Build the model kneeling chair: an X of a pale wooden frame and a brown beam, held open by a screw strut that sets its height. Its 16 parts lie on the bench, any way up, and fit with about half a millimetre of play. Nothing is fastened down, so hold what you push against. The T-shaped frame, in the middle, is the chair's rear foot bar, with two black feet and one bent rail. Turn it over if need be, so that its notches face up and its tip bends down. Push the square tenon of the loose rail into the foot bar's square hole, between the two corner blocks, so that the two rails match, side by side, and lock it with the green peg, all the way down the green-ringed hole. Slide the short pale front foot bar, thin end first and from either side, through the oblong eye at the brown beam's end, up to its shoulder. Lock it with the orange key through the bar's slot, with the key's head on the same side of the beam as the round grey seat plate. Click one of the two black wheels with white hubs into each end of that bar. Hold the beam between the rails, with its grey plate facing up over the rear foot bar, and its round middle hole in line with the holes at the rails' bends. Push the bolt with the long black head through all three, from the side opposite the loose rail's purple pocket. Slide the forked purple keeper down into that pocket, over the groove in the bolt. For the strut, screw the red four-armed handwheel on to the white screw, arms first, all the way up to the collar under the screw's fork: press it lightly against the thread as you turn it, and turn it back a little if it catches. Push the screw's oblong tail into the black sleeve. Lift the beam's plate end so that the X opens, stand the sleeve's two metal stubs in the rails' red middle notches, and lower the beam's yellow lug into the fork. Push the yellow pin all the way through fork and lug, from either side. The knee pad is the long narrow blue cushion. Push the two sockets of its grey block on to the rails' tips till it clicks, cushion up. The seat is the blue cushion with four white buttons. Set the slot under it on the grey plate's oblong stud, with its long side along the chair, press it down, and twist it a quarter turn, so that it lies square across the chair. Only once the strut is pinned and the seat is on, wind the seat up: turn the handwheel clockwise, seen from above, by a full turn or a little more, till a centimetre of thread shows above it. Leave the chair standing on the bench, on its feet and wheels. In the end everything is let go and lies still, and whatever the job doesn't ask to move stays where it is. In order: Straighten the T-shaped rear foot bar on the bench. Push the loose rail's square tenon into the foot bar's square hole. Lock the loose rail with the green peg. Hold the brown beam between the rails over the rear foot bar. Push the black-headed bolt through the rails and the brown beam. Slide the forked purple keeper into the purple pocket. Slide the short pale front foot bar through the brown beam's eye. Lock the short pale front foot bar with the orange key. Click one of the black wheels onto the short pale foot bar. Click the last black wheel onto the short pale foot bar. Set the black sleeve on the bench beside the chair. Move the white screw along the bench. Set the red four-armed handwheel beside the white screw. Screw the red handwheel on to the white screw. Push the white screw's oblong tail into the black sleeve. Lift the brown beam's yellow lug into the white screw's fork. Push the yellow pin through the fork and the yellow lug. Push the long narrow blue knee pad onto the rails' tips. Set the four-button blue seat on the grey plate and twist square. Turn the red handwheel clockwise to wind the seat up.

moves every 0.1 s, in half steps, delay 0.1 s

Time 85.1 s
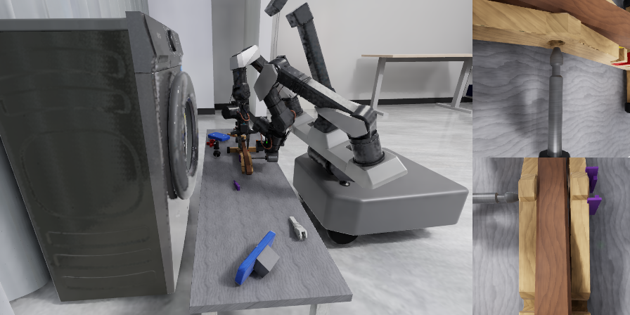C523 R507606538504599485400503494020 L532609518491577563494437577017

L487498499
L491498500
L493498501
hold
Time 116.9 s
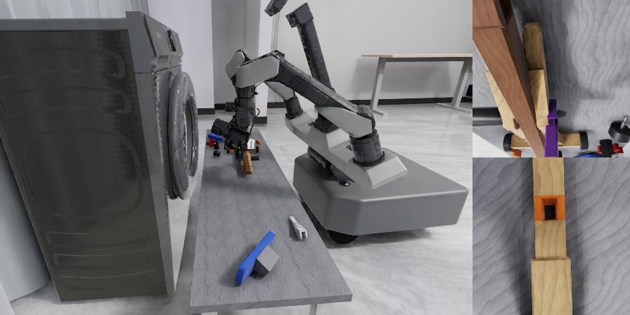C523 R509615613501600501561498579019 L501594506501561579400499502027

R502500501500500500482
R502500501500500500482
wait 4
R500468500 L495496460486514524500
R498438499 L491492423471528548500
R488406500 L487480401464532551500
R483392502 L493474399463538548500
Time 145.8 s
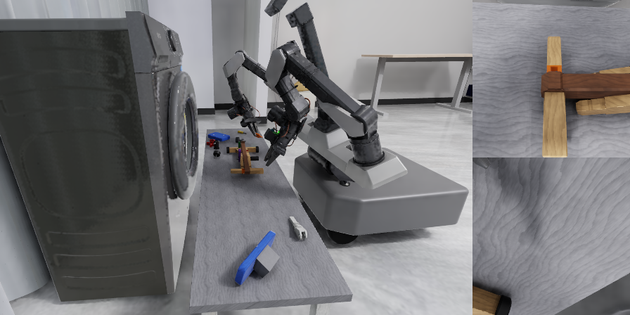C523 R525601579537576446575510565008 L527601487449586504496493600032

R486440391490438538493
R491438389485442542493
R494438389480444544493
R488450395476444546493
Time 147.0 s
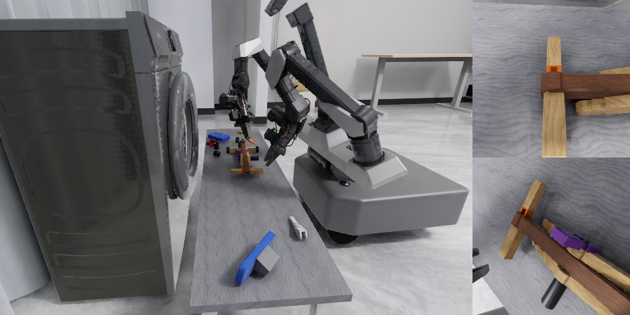C523 R510589520518584449437550560008 L527601487449586504496493600032

R476524408479452545493
R483520405479452545493
R484520406481452546493
R491516403481454549493
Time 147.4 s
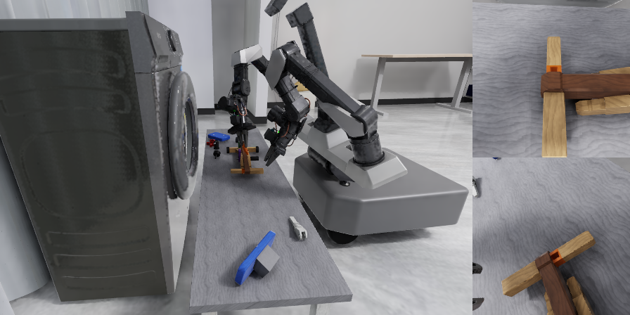C523 R506593504510581442410532529008 L527601487449586504496493600032

R495516403481456549493
R503520421486464538493
R503524442490474529493
R501518470496488516493
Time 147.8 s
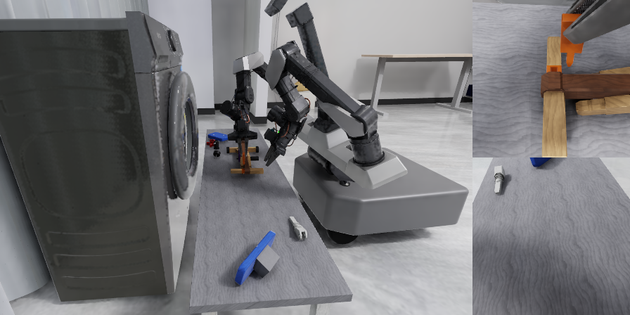C523 R505596486503576435400501497008 L527601487449586504496493600032

R499508490
hold
R497498498
R497498498
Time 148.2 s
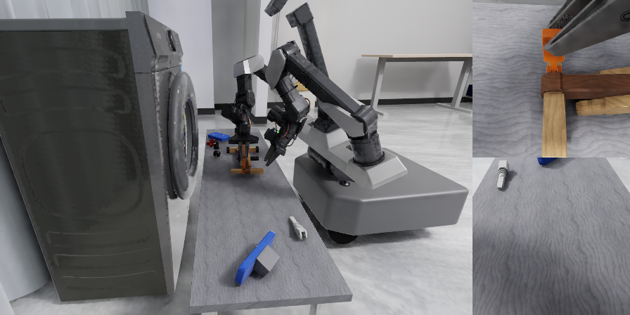C523 R505597485502575434400499496008 L527601487449586504496493600032

R497498498
R497498498
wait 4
L490516501
L480528503501500503500
L481530501
L488526500
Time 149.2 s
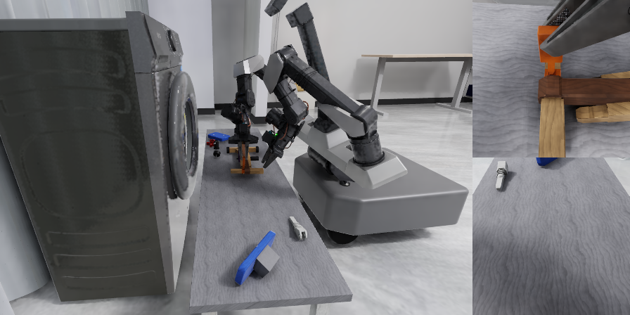C523 R505597485502575434400499496008 L524605488448585504496492600032

L490520501
L491518500
L494514499
L495512502
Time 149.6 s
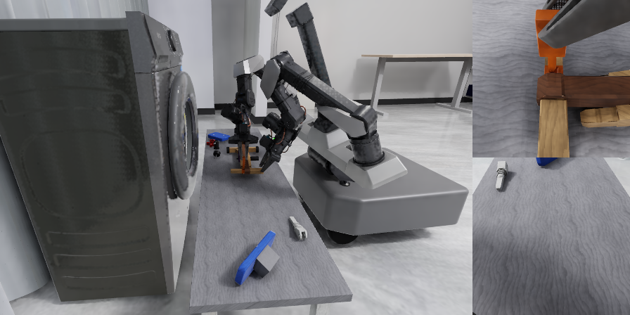C523 R505597485502575434400499496008 L522608488448585504496492600032

L495512502
L493512501
L493512501
L496508500
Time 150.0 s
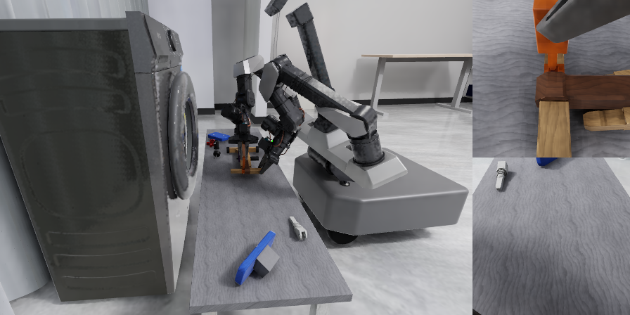C523 R505597485502575434400499496008 L521611488448585504496492600032

hold
hold
hold
hold
L502500501500500500468
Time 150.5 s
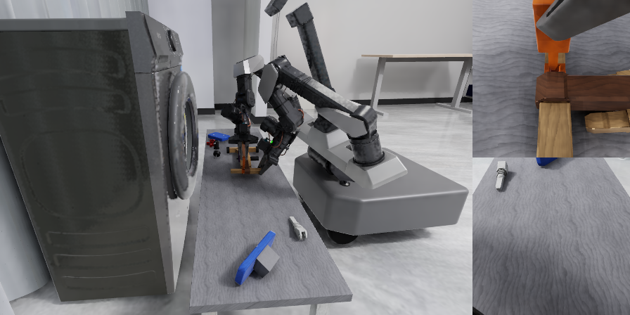C523 R505597485502575434400499496008 L521611488448585504496492600032

L502500501500500500468
L500500500500500500482
L500500500500500500482
L500500500500500500482
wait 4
R499498502499500502493
R498498503500498504493
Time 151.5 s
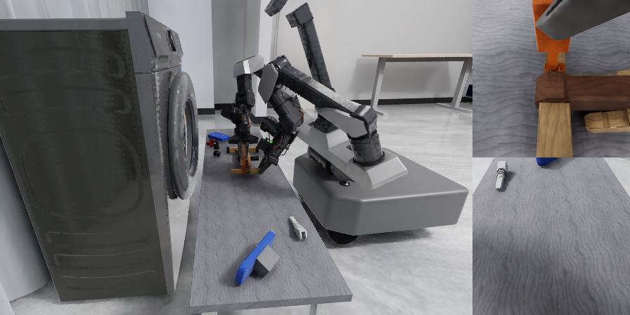C523 R505597484501575434400498496008 L521611488448585504496492600019

R500504504
R502510505
R502510505
R502506504
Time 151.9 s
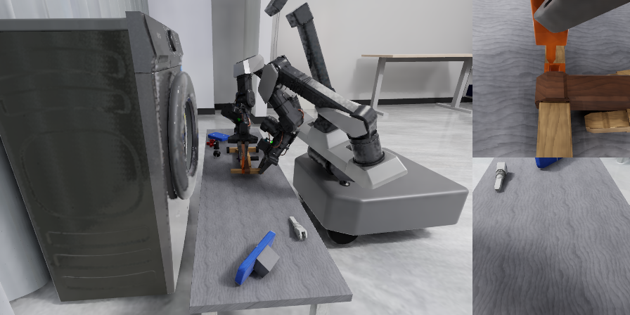C523 R505597484500575433400496495008 L521611488448585504496492600019

R502506504
R502504504
R502504504
hold
hold
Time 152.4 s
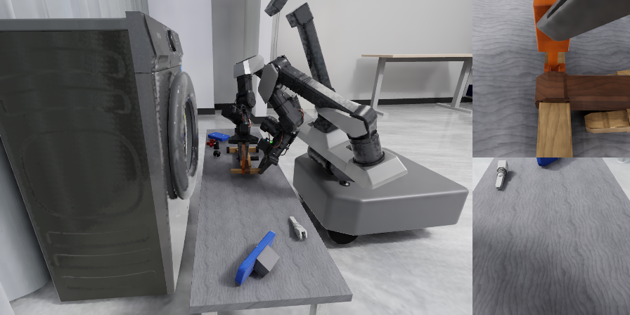C523 R505598485500575434400496495008 L521611488448585504496492600019

hold
R500496500
R500490500501502498493
R500498500
R498504499
R500504500
hold
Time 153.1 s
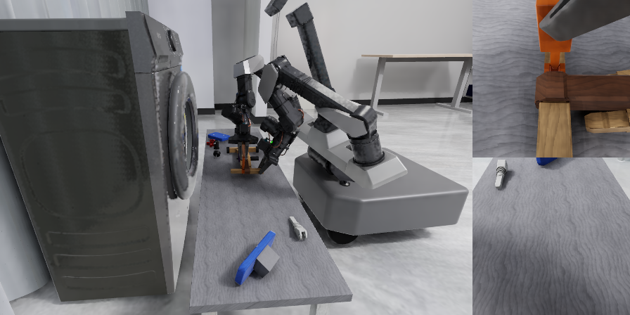C523 R505598485501575434400497496008 L521611488448585504496492600019

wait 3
R501498498
R500504500
R500508500500498500493
R500512500
R498512499
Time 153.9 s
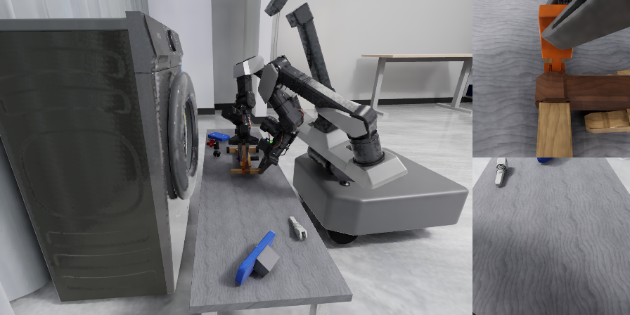C523 R505599485501576435400497496008 L521611488448585504496492600019

R498508499
hold
hold
hold
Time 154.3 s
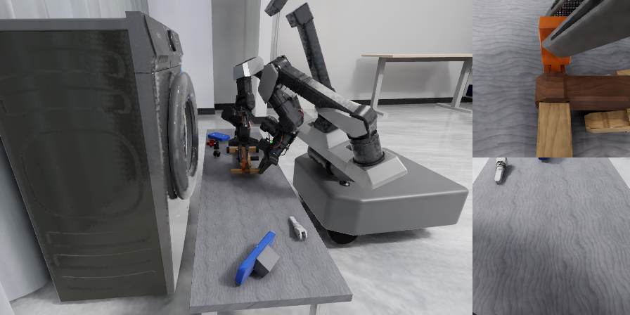C523 R505600485501576435400497495008 L521611488448585504496492600019

hold
R500506500
R502512501
R503514502
R501516503
R499516502499498502493
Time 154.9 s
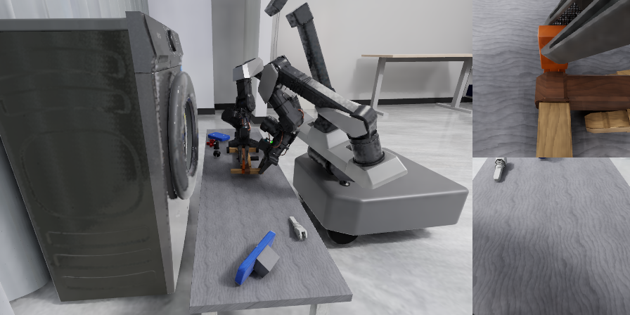C523 R505602485501575434400497495008 L521611488448585504496492600019

R499514502
R499508502
R500502500
hold
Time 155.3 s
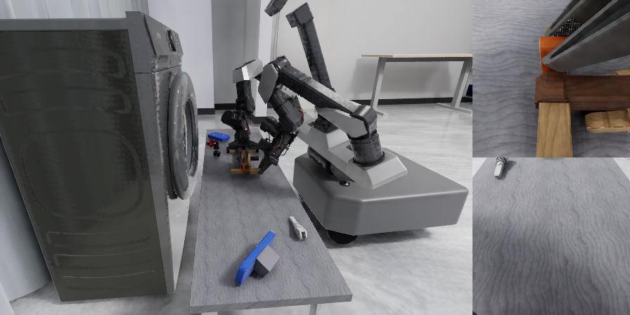C523 R505604485501575434400497494008 L521611488448585504496493600019

hold
R500500500500500500519
R500500500500500500519
R502500501500500500513
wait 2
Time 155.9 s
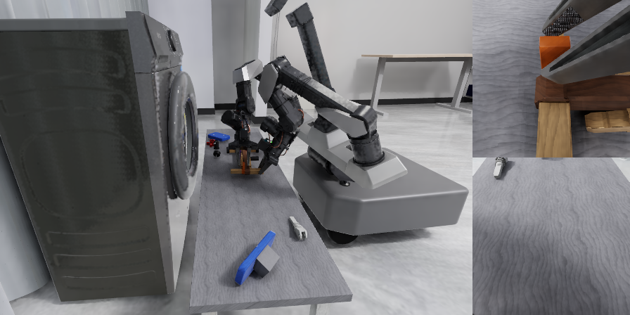C523 R505604485501575434400496494025 L521611488448585504496492600019

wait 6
R499478518
R497456537
R488442558499500502526
R480440572499502502526
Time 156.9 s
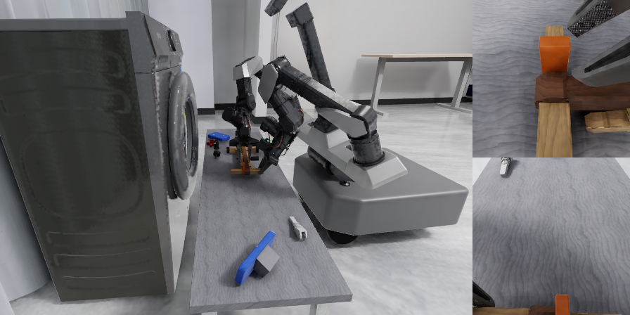C523 R506599492502576435400497493038 L521611488448585504496492600019

R479450594501506498513
R478452607502508497500
R473470616509518489500
R468484617515526481500
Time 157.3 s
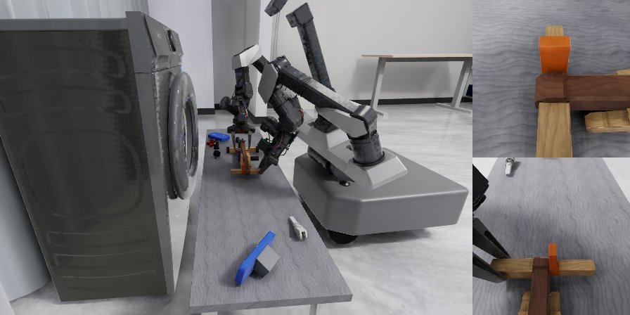C523 R503592509502577436400500497050 L521611488448585504496492600019

R460510615523538472500
R452530609529546466500
R456536602531548462500
R457536595531550462500
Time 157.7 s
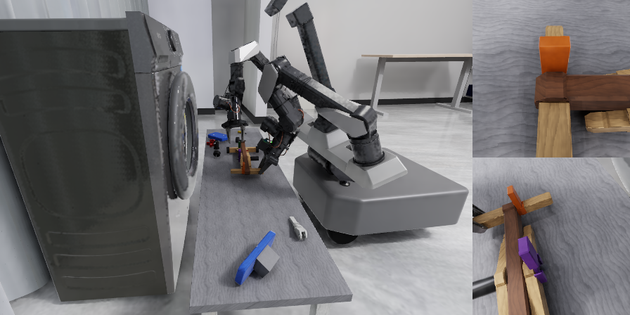C523 R496596534506587452407523530050 L521611488448585504496492600019

R467532599532552463500
R472528602531554465500
R481518602531554465500
R484514601531554465500
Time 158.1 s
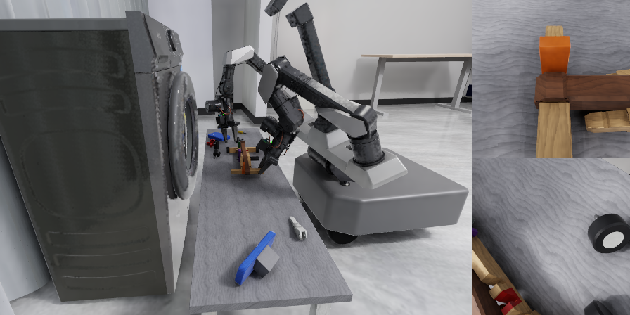C523 R491601555515594469435533568050 L521611488448585504496492600019

R489506600530552467500
R494502600530554467500
R501494599532554468500
R506490600532554468500
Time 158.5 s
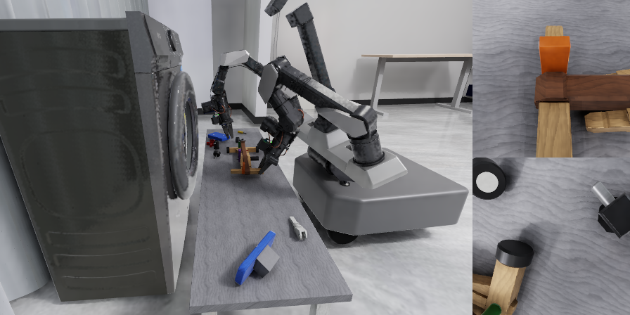C523 R491601575529594482474526593050 L521611488448585504496492600019

R513482595530554467500
R514478593532556468500
R514492577527546472500
R511510561522536478500
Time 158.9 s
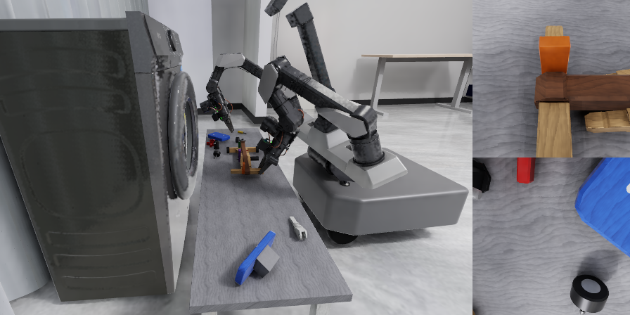C523 R494597592544589488515506599050 L521611488448585504496492600019

R508514534512520486500
R503508511503506495500
hold
hold
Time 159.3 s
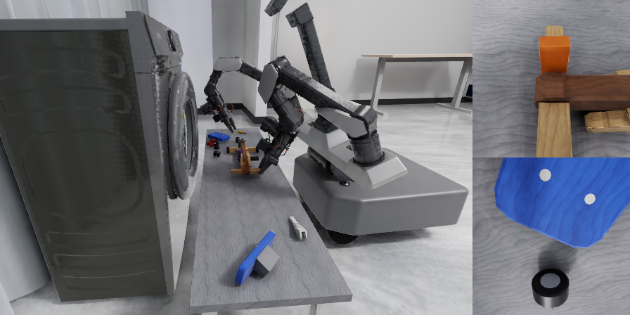C523 R496599597549587488523500597050 L521611488448585504496492600019

hold
R505522496
R511542493499500502500
R517548491
R518540492
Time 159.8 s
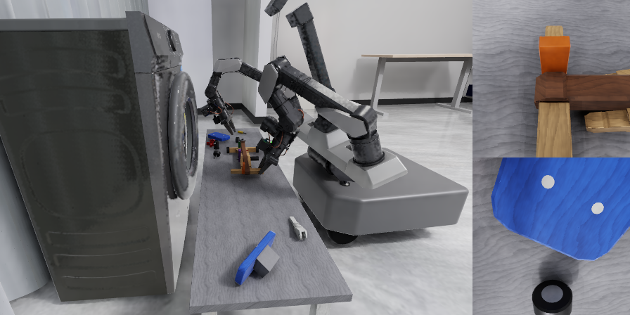C523 R497605596547587489523500597050 L521611488448585504496492600019

R515532494498498499500
R512526495
R512522495
R506514497
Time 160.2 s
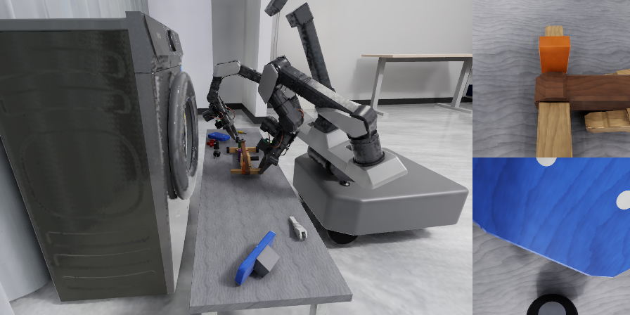C523 R499610595548587489523500597050 L521611488448585504496492600019

R506512497
R506514497
R509516496
R510516494
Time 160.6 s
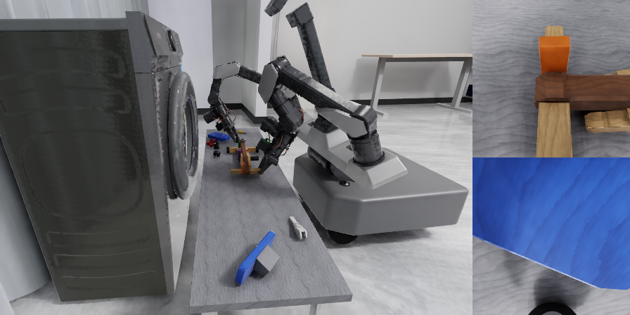C523 R500612595548587489522501597050 L521611488448585504496492600019

R507510495
R505506498
hold
hold
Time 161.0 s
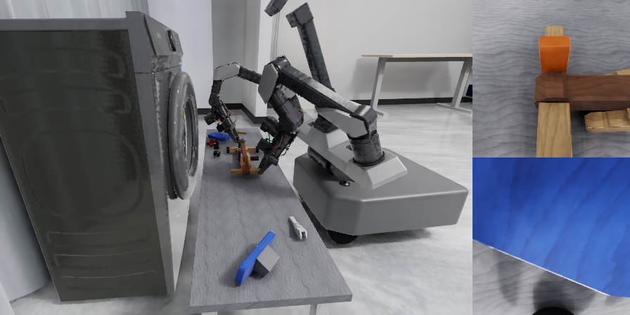C523 R500613595548587489522501597050 L521611488448585504496492600019

hold
R501502498500500500460
R501500498500500500460
R500500500500500500465
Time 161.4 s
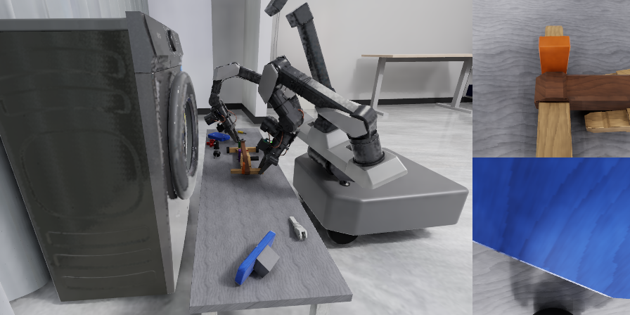C523 R500614595548587488522501597033 L521611488448585504496492600019

R500500500500500500468
R500500500500500500468
R501500498500500500468
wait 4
R500484500 L501508503509500500490
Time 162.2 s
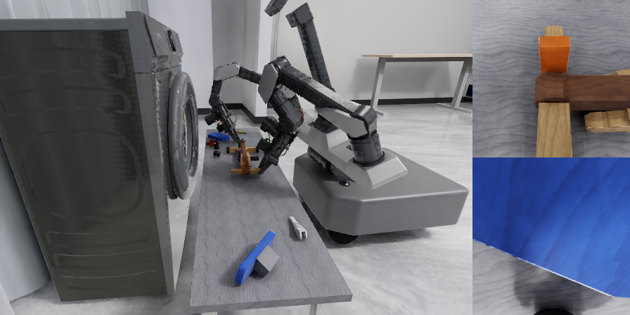C523 R501614595548587488523501597033 L521611488448585504496492600019

R499470502 L501516503516500500490
R497466501 L504520498514500499490
R497474501 L505514496507500499490
R499478502 L505508496
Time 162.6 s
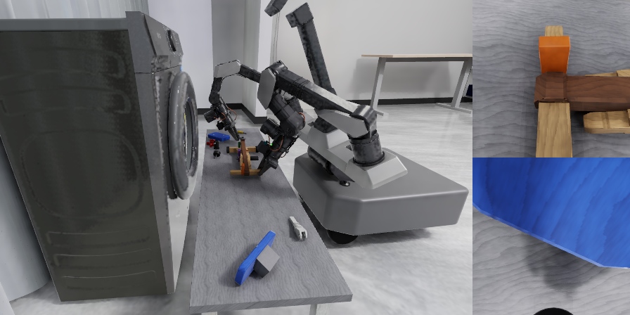C523 R500609594547587488522501597033 L520614489447584513496482598019

R501480503 L502504497
R501480503 L502504497
R501480503 L502502497
R501480503 L502502497
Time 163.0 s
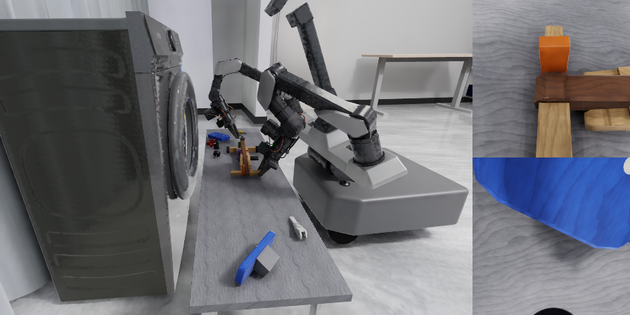C523 R500607594548587488522501597033 L520614489447584513496482598019

R501482503
R501486503
R501490503
R501494503
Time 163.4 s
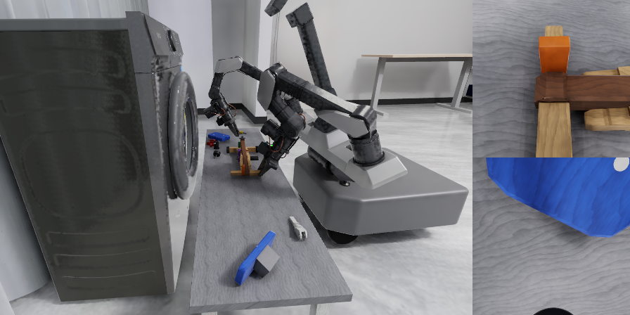C523 R500604594547587488523501597033 L520614489447584513496482598019

R501496503
R501498503
R501498503
hold
hold
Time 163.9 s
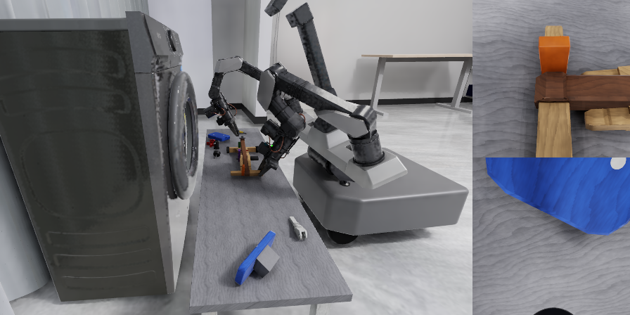C523 R501604594548587488523501597033 L520614489447584513496482598019

L500500500500500500520
L500500500500500500520
L500500500500500500515
L500498504
L500498504
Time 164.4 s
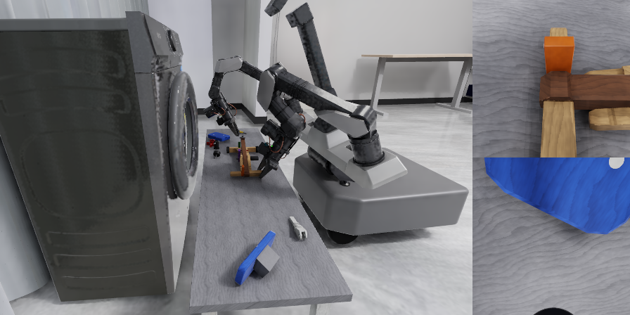C523 R501604594548587488523501597033 L520614488447584512496483598037

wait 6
R513496466493468501490 L515474497
R524494433487436502490 L531448494500502500500
R535490410483424502490 L525450500486528497500
R539488412483424502490 L515466506472552493500
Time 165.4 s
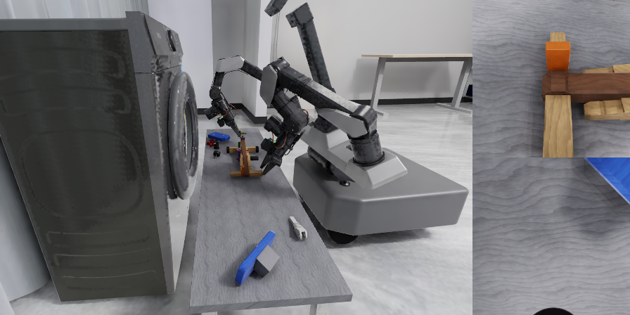C523 R504603587550587497494506600033 L525609487449585512500486599037

R542484422484426500490 L499478506470560492494
R543484423483426502490 L491484508473562491494
R545482429483426502490 L489482503475562491500
R548478431483426502490 L489476499475562491500
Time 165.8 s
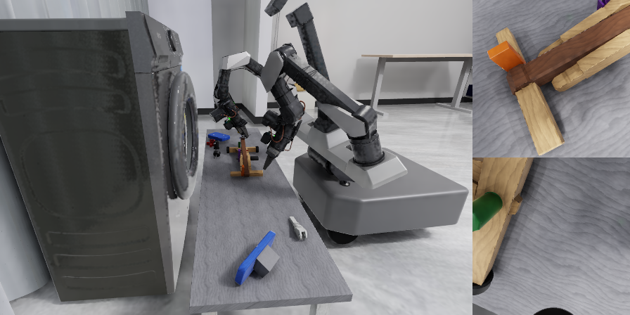C523 R513599571545588516439518577033 L528606488464593512552509585032

R548476435483426502490 L491466495481564489500
R549476438483424502490 L491460495488566489500
R550474443485426503490 L486460492490566490500
R553472447486426501490 L486464492490566490500
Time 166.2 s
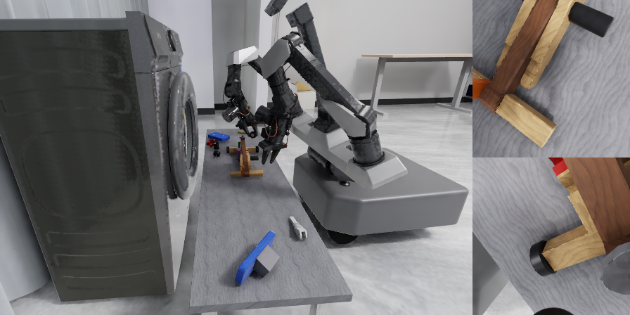C523 R521595561535590526411523538033 L528601486479597514585512552032

R554470450485424503490 L484470496493566489500
R552472453485424506490 L482476499493568489500
R549474450485426506490 L478484502495566488500
R545480445485426506490 L477488503496568486500
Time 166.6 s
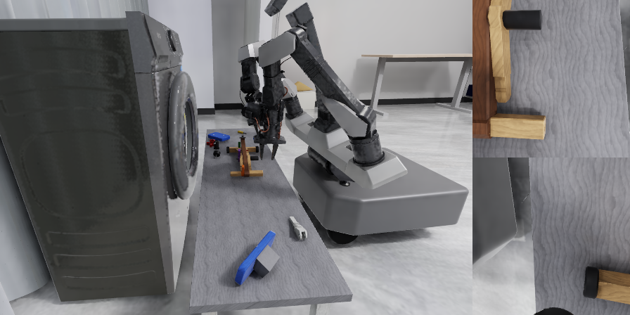C523 R532589550514594532405522477033 L527595485498599514600503493032

R539492435483426509490 L473496503496568486500
R535500426481426510490 L473504508499568486500
R524520408480430511490 L468514512500568484500
R512538397479436513490 L467518514501566482500
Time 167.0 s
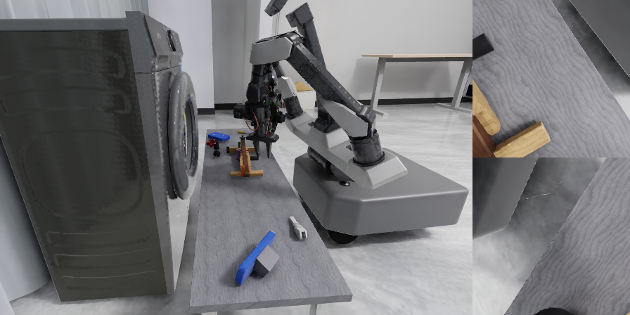C523 R537589536492597521430509429033 L523595486515599508581492442032

R501554385481444517490 L465524513508566482500
R493560386483452522490 L467526509516566479500
R495564382485454526490 L471526502521562480500
R499566384487452527490 L473524499525560480500
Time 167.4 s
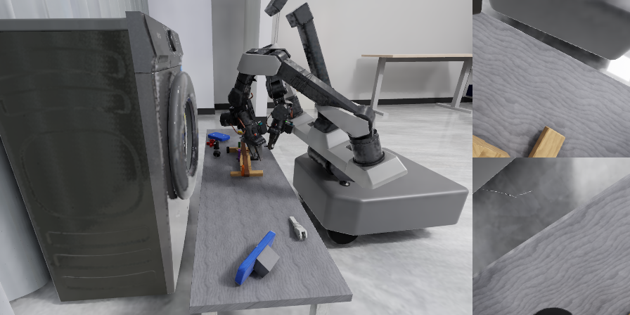C523 R534598513472596502462491408033 L518598488533594506540492409032

R506566384491452532490 L478522494530558480500
R508566388494452535490 L479520493532558479500
R510556414498462529490 L485516494519532488500
R502546444499476522490 L491512500
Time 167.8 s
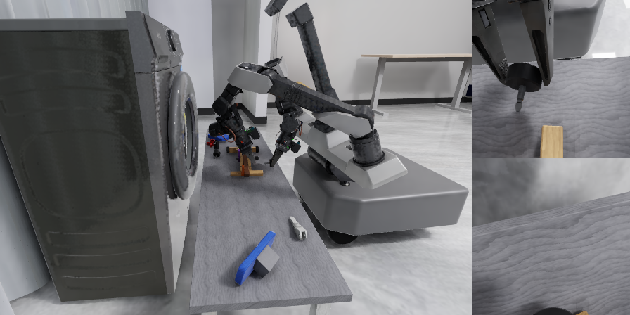C523 R533608493454588486495482402033 L515601487547588508504507400032

R500524472500488512490 L498504499
R501510489
R502502497
hold
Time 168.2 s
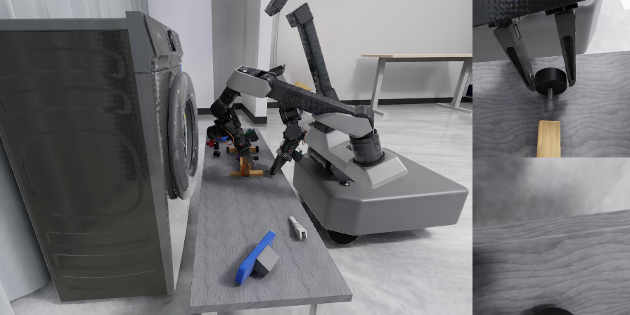C523 R533612488449584482505482402033 L515602487548587508503508400032

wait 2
L508516507
L516530509503500499500
L519532506
L519528504
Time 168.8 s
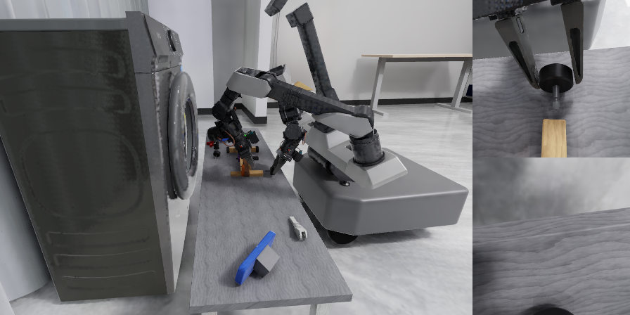C523 R533612488449584482505482402033 L516605488547588510504509400032

L516522504
L514518503
L510514503
L508514502
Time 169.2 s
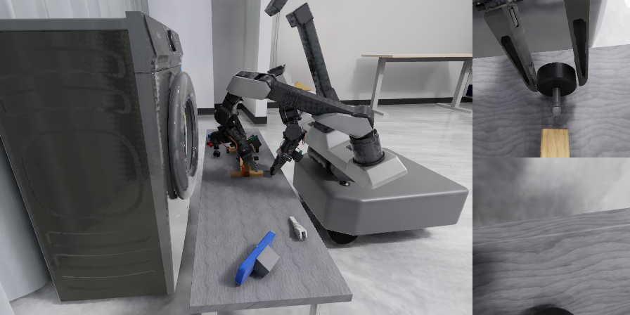C523 R533612488449584482505482402033 L518609488548587510503509400032

L510516503
L512516502
L512516502
L509510500
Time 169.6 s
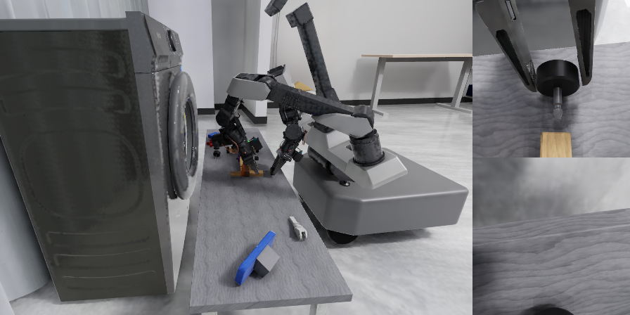C523 R533612488449584482505482402033 L519611489548587510503509400032

L504504500
hold
hold
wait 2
L502502501501500498468
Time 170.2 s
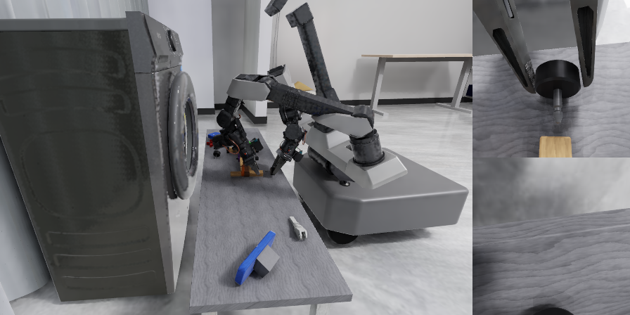C523 R533612487449584482505482402033 L520611489548587510503509400032

L502502501501500498468
L501502498500500500483
L501502498500500500483
L498502499500500500483
L500500500
L501500498
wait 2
L500494500494500499490
L500488500487500499490
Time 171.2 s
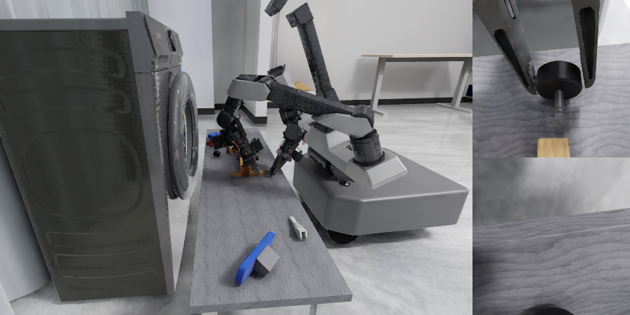C523 R533612487449584482505482402033 L520611489548587510504509400017

L500484500484500500490
L500480500484500500490
L499488502490500501490
L496494502
